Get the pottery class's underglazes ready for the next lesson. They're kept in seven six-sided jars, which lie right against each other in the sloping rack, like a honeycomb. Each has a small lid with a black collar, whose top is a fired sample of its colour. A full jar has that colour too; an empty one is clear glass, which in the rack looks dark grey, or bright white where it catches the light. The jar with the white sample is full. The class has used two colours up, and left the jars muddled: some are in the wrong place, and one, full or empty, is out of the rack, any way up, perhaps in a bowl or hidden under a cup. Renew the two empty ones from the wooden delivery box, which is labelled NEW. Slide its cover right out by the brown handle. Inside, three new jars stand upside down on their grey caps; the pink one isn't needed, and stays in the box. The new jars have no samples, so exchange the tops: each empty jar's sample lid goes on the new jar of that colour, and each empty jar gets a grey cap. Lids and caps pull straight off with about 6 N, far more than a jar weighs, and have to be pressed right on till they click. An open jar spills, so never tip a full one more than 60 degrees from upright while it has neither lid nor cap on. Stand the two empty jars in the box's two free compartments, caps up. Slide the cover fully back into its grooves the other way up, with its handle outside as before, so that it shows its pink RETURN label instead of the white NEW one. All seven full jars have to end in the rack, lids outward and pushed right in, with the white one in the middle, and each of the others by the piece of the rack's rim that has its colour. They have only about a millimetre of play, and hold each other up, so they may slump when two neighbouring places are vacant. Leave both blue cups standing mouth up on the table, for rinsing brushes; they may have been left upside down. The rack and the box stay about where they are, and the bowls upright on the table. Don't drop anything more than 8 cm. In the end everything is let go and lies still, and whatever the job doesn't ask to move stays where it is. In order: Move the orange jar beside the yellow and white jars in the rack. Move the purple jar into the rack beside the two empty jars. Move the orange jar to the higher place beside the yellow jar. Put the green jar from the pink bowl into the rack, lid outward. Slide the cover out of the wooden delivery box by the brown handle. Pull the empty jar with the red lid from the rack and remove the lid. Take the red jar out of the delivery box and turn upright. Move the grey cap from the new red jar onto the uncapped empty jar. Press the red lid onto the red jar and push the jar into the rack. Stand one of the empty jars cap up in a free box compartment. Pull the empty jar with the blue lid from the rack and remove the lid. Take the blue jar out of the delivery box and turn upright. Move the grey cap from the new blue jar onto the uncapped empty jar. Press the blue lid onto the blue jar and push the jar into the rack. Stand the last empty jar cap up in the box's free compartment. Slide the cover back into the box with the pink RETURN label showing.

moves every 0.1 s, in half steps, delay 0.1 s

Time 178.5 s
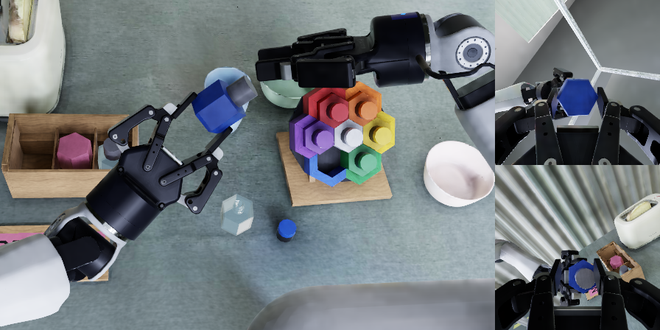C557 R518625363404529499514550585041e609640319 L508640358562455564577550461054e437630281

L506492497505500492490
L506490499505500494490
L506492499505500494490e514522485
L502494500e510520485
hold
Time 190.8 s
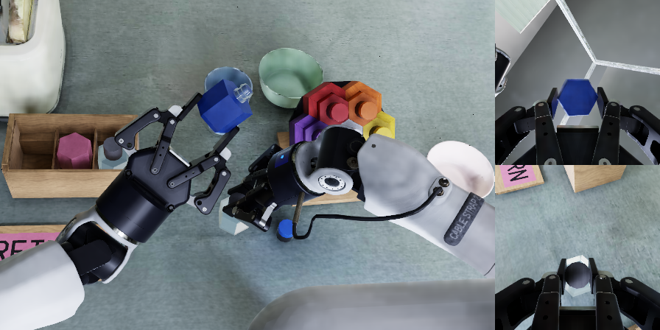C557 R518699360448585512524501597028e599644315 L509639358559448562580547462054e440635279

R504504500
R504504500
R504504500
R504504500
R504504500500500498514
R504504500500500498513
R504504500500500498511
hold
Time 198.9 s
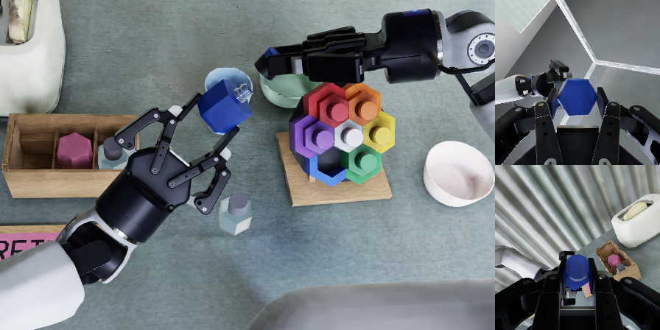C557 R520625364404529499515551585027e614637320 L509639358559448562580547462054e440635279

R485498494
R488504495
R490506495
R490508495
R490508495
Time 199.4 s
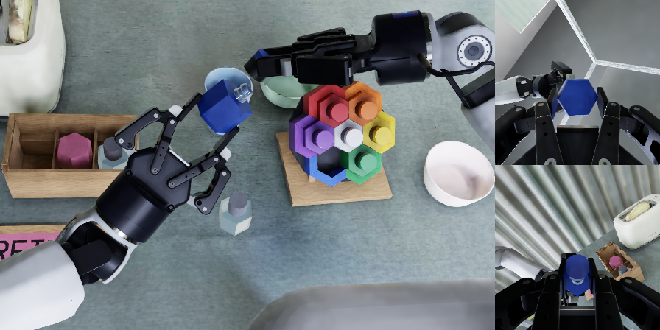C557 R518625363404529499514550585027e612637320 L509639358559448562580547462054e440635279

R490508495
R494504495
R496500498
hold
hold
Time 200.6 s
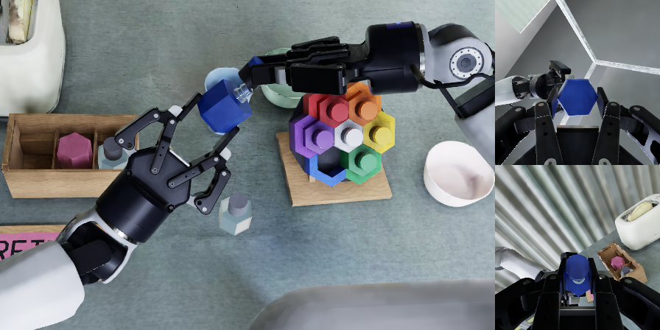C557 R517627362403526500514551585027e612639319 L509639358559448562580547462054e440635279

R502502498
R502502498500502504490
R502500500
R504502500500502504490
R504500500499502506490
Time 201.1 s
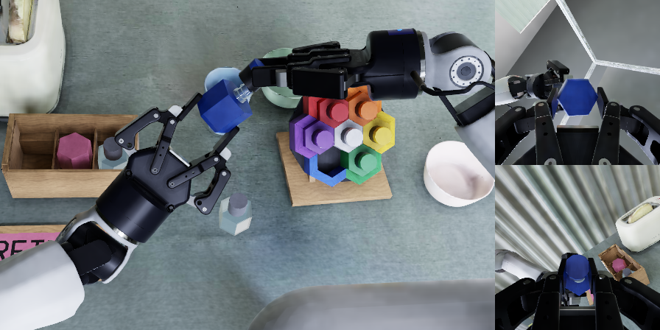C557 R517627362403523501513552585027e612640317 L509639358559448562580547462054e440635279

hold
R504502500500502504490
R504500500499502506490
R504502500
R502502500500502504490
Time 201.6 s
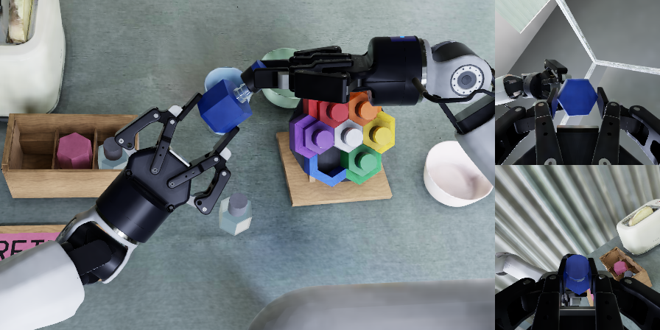C557 R518628361402519502512553584027e613642315 L509639358559448562580547462054e440635279

R502502500500504504490
R502502500500504504490
R502500500499502506490
R504500498
R502504498500502504490
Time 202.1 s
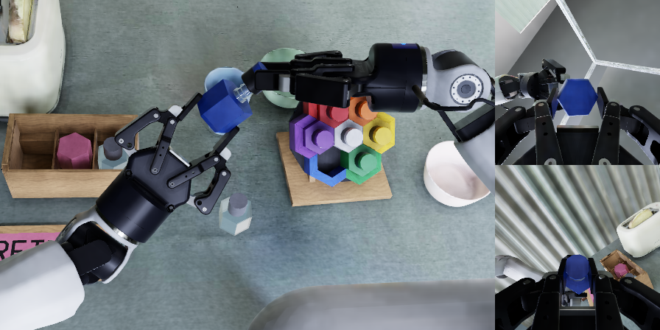C557 R518628361401516503511553584027e613643314 L509639358559448562580547462054e440635279

R498506498
R492510497
R488510495
R488512495
R489510493
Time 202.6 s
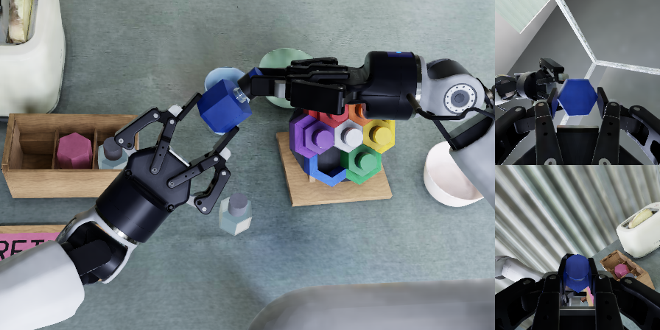C557 R517630361401515504512553584027e612645312 L509639358559449562580546463054e440635279

R489510493
R487510493
R491506493
R493506493
R489508493
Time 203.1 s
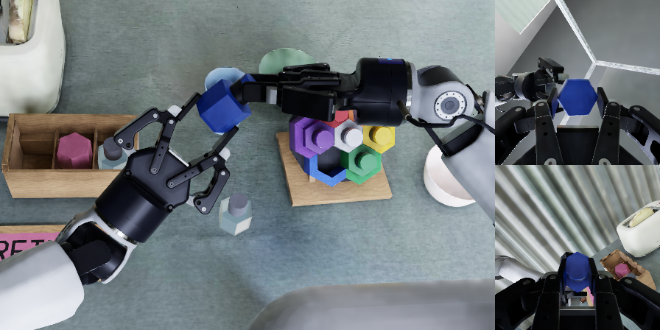C557 R515632360401514505512553584027e611645311 L509639358559449563580547463054e440635279

R489508491
R491506491 L504496496
R491506491 L504496496
R495502491 L504496496
R499498494 L506494497
R499498494 L506494497
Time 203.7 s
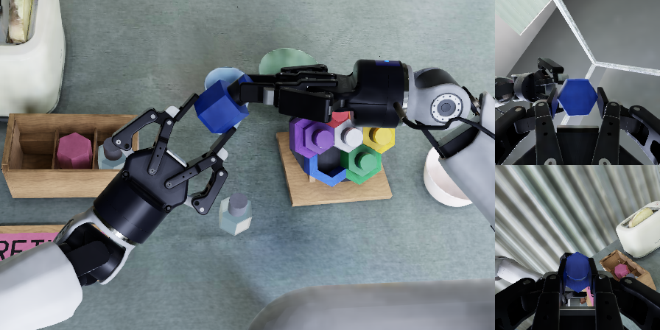C557 R514632360401514505512553584027e610646311 L508639358559449563580547463054e439635279

R499500494 L506496497
R499500494 L504496498
R499500494 L504496498
R499500494 L504496498
R499500494 L504496498
R498500496 L504496498
R498500496 L504496498
R498500496 L504496498502500500516
R498502496 L504496498502500500516
R498502496 L504498498500502500514
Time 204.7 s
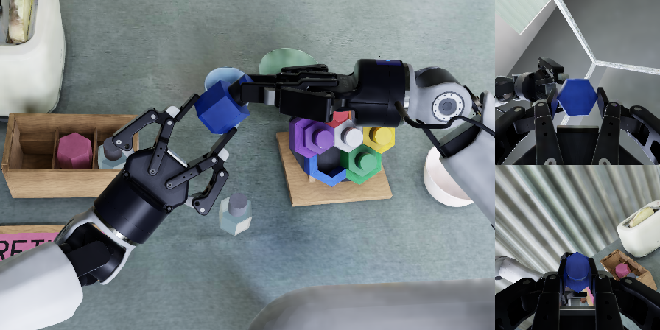C557 R515632360401514505512554584027e611646311 L509639357559449562580547463060e439635279

hold
hold
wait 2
L483514488
L468528476
R516510500508502497490 L461538470500500502473
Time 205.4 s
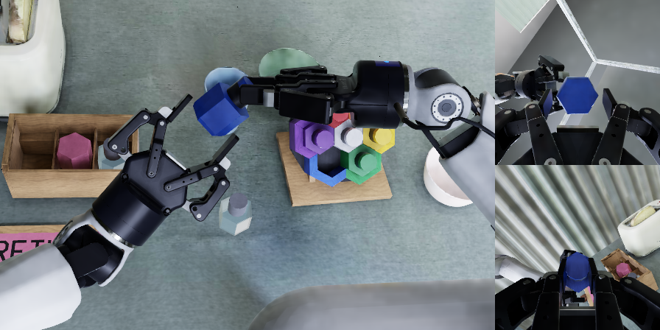C557 R514632359401514504511554584027e611646311 L507640356559448562580547463068e439635278

R534522502515504492490 L461538470502500504473e494510463
R554534502522508484490 L470532477510502517481e495506473
R566536503528512481490 L480528484515506528500
R544524501517508488490 L488512495510504517500
R542522499517506490490 L494510497512504519500
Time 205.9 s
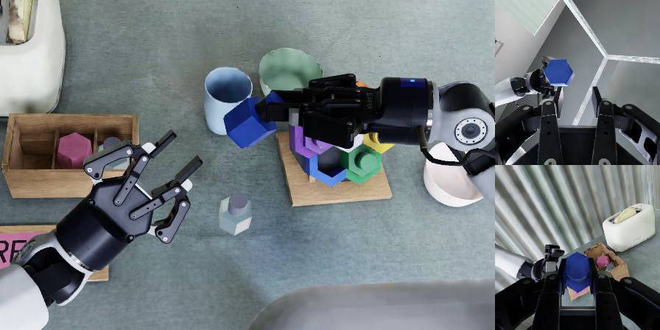C557 R524638359403523512520538590027e620646306 L501648350567452557572559464041e437635273

R555526498528508485490 L499516492517508528500
R566538499530512479490 L496518496521508532500
R565538497530512479490 L498518498521508532500e500498504
R561540496530512481490 L502518500521508532500e502500502
R561542496528510481490 L504518504519506530500
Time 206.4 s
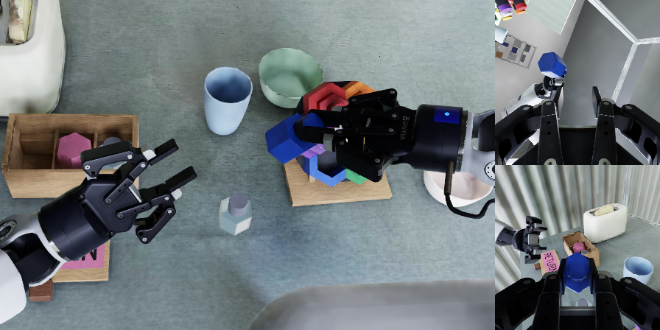C557 R537646359409531527531510594027e630646298 L501652348582463544552581471041e436633275

R559546496528510481490 L508516505519508532500
R556548500530512481490 L508516505521508532500
R552554500528512481490 L508516505521508532500e499494510
R550556501528510479490e534488461 L511516507519508532500e501498506
R546560505528510479490e528490467 L511516509519506530500
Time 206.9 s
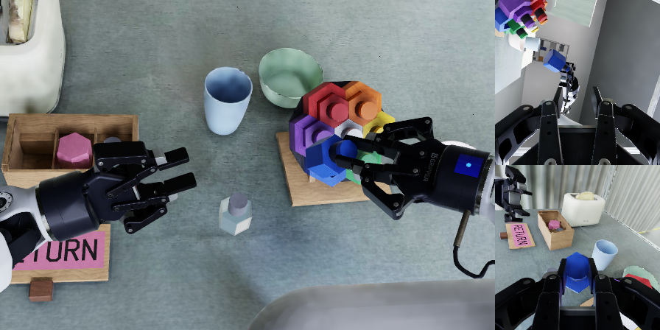C557 R551657359418536545539478589027e639646286 L503657349593483533523596484041e435630279

R542564506528510479490 L513516507521508530500
R535570514528510481490 L515514508521508530500
R528572517526510483490 L513514509519508530500
R515546512515506490490 L510506505512506519500
R504540517511504493490 L509508507512506519500e502500502
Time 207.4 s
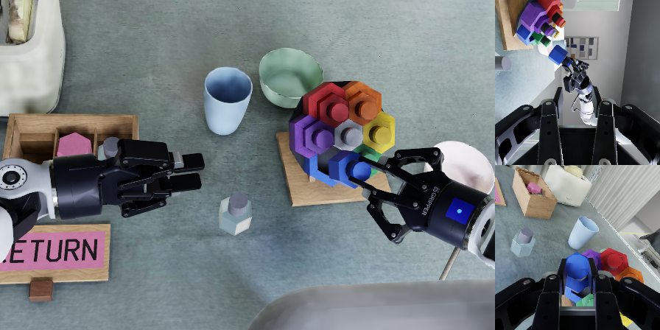C557 R559673362428535561540450577027e641647280 L506662351597504525496600500041e435628282

R503544530515506492490 L513516505517508528500e504500504
R497542530509504495490 L517514510519506530500
R495530528 L519514510519508530500
R498512520 L517516508521510532500
R501502508 L517516510521510532500
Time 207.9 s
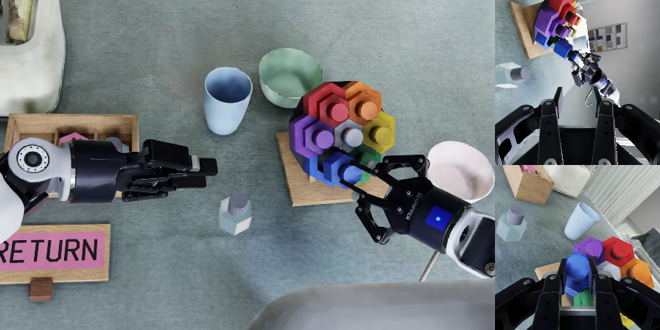C557 R559682368431533565540443572027e636649282 L510667353594528521468593518041e435626285

L519514510521508530500
L519516510519508530500
L521518508519510530500
L521516510521510532500
L521516510521510532500
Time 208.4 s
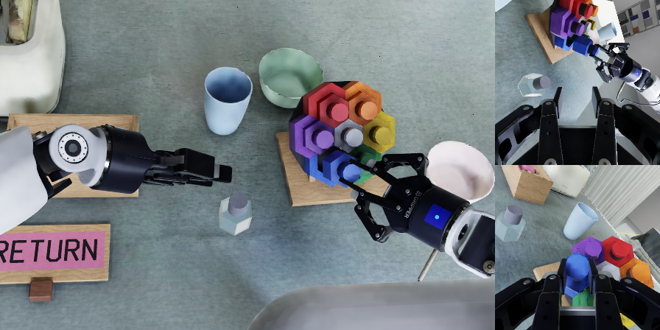C557 R559682368431533565540443572027e636649282 L513672355585549521447577535041e436623289

L521516510519510530500
L521518510519510530500
L521518510521510530500
L521520508521510530500e518506518
L519522508519508532500e522508518
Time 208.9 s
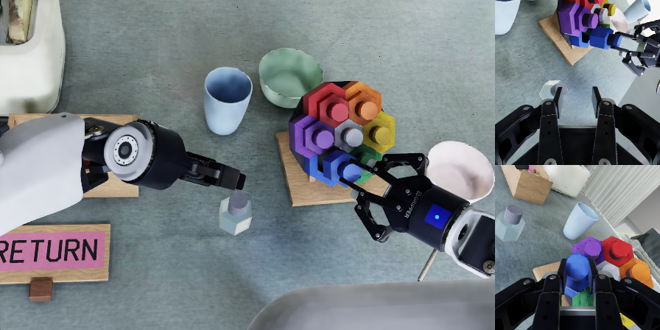C557 R559682368431533565540443572027e636649282 L517678358569568526431551551041e439622295

L519522506519508530500
L519522506519510530500
L517526506519510532500
L518526504519510532500
L512516499510506517500
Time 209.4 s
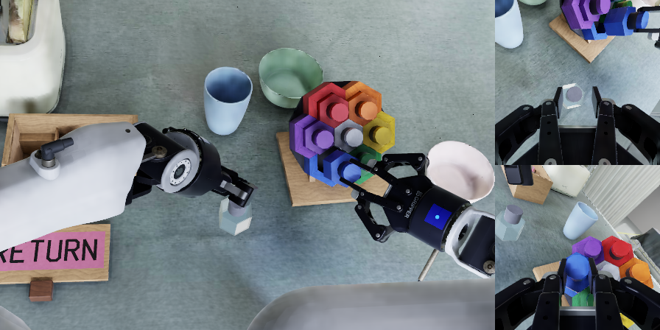C557 R559682368431533565540443572027e636649282 L520685360549580535424519563041e444623300

L510514499509506513500
L504518502510506517500
L506518501508506517500
L504510500505502511500
L502510500
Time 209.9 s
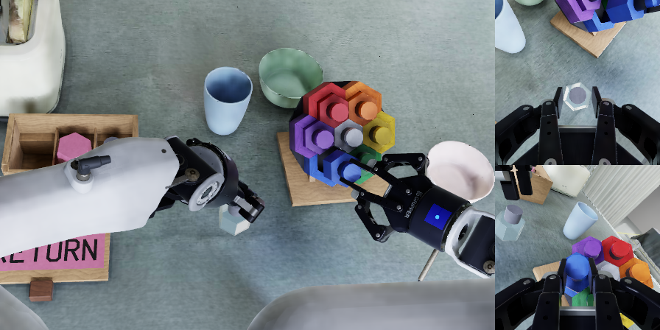C557 R559682368431533565540443572027e636649282 L521689360539583540426503567041e448623303

L502510500502502502500
L502512500
L502512498
L502512498
L502512498502500502500
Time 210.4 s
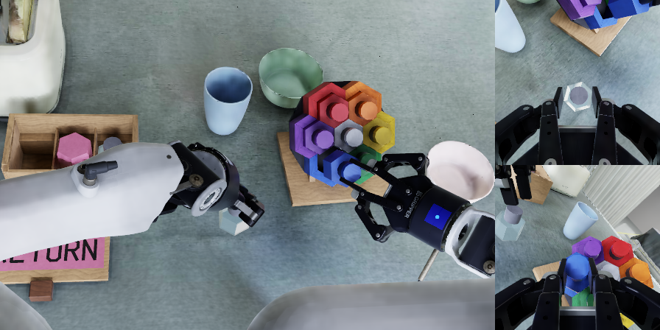C557 R559682368431533565540443572027e636649282 L521691361538583540426501568041e449624303

L502508498
L502504498
hold
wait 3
R498502504502502502490
R497504508504502504490
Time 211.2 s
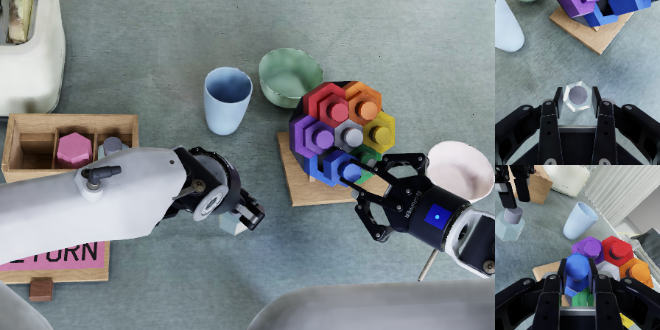C557 R559682369432533565540443571027e636649282 L521692360537583541426499568041e449625303

R495506508501502506490
R495506508
R495506506
R495506506
R495506506
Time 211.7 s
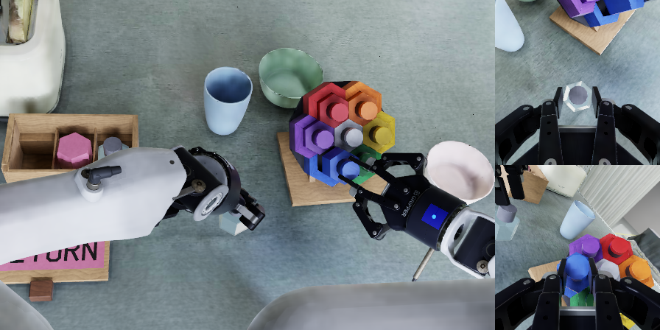C557 R559684370432531566543443570027e634650283 L521692360537583541426499568041e449625303

R495504508
R497502508
R497502506
R497504506
R497506508
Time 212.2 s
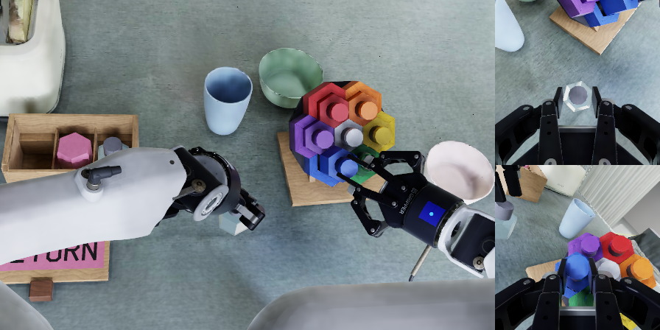C557 R559685372432530566543443570027e633651284 L521692360537583541426499568041e449625303

R497506508
R497506506
R497506506
R497508508
R497506506
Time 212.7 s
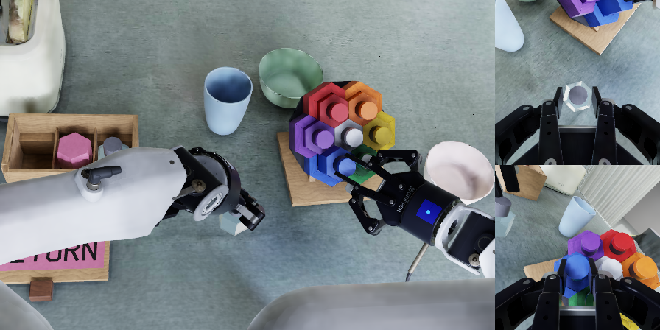C557 R559687374431530566543443570027e632651285 L521692360537583541426499568041e449625303

R497504506
R495506506
R495508506
R497506506
R497506506
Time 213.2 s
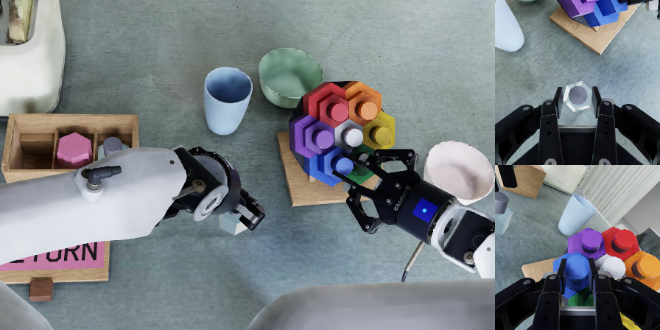C557 R558688375432530566543443570027e630651287 L521692360537583541426499568041e449625303

R497508506
R497508508
R497506506
R497506506
R497508508
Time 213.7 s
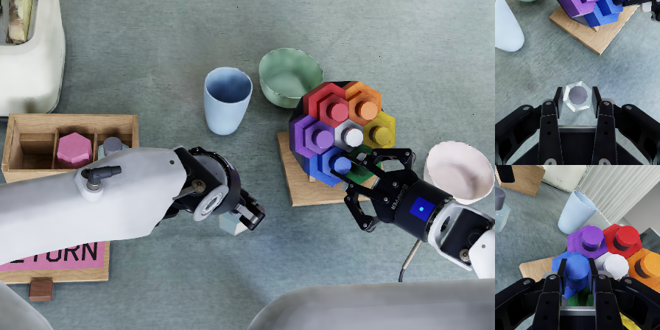C557 R558690376431530566543443570027e629651288 L521692360537583541426499568041e449625303

R497506506
R498504504
R498502502
hold
hold
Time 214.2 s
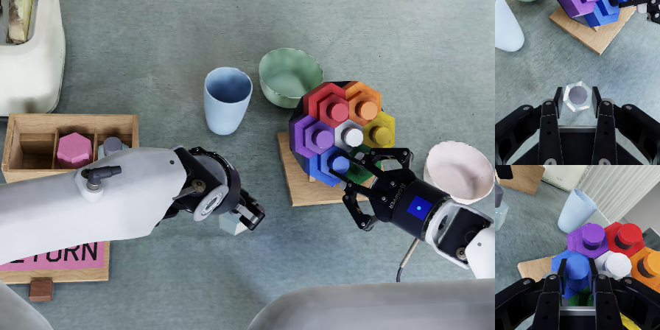C557 R558691377431530566543443570027e628652289 L521692360537583541426499568041e450625303

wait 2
R500502502500500500514 L502514500498498500500
R500502502500500500506 L502528502
R501492492 L502530500
R500482482 L500522498
R506484483 L500514498
R505488487 L500510498
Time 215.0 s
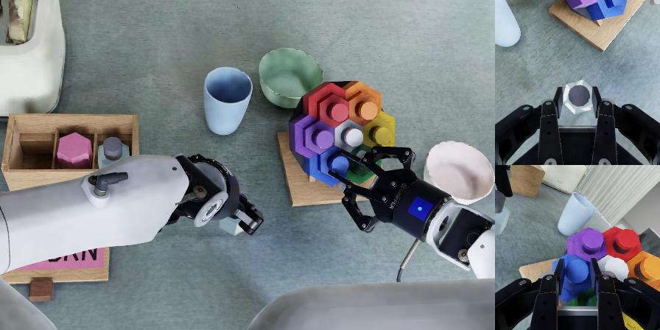C557 R557689376431530566543443570033e629652288 L521698361536584541425500567041e451627303

R505494490 L502506498
R505494492 L502504498500500500460
R505494492 L502502498500500500460
R503494492 L500500500500498500473
R503494492 L500500500500500500474
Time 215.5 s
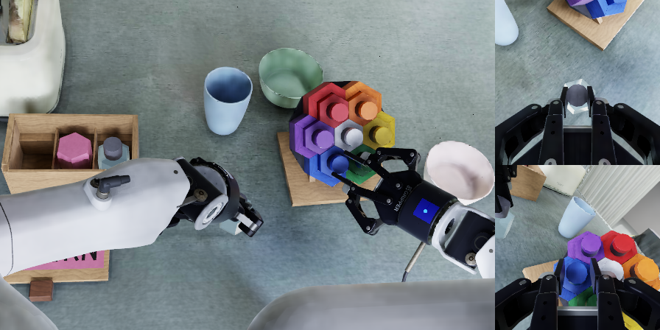C557 R558687374431530566543443570033e631651286 L521699361536584541425500566028e452628303

R505494492 L500500498500500500474
R505494492 L500500498500500500474
R505498494
hold
hold
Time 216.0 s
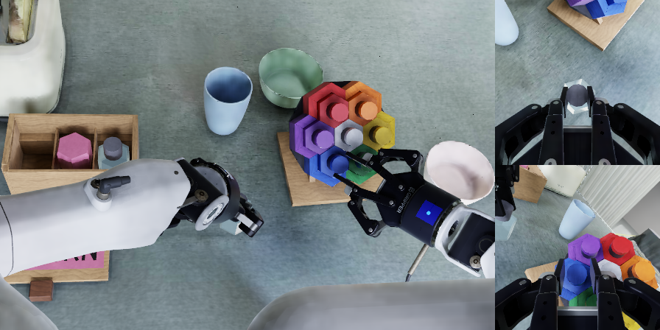C557 R558685372431530566543443570033e632651284 L521699361536583541425500566028e452627303

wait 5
L498480502
L498458502
L495446506497494494490
L491446507491486489490
L469444509486478484490
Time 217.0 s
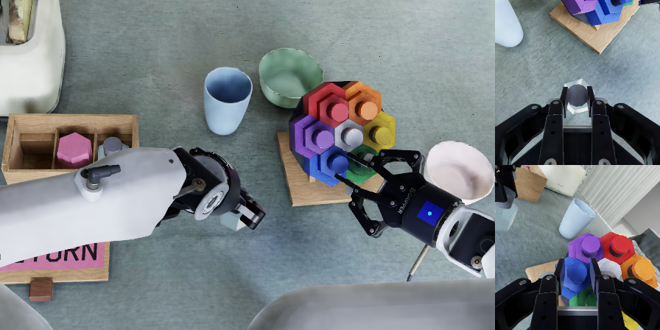C557 R559685372431530566543443570033e633651284 L521692360537584539423504564028e449625302

L453436509484474482490
L430434513485470486490
L424434512487470489490
L418436513489468491490
L416436513489466491490
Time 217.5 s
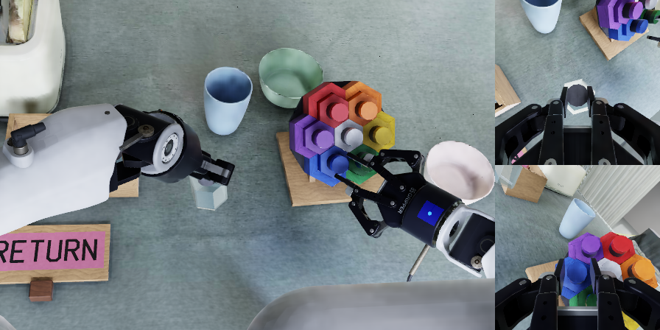C557 R559685372431530566543443570033e633651284 L506677361538585536412523541028e439618297

L416440513491464493490e465478468
L416444515492464497490e469480471
L426456510492466497490
L432460511494468499490
L451468509498478500490
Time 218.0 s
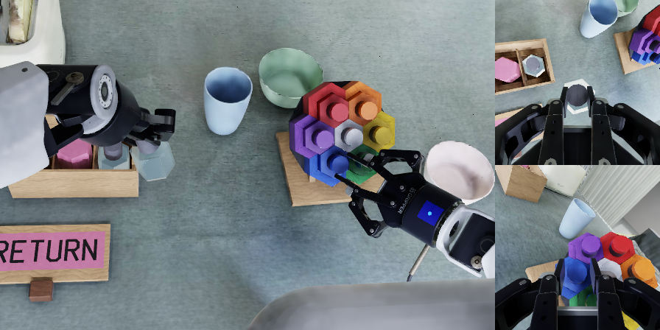C557 R559685372431530566543443570033e633651284 L486664363530587539405529509028e430612290

L451470511498476502490
L440470512496470502490
L459474512500480502490
L457478511500476504490
L446478512497468506490
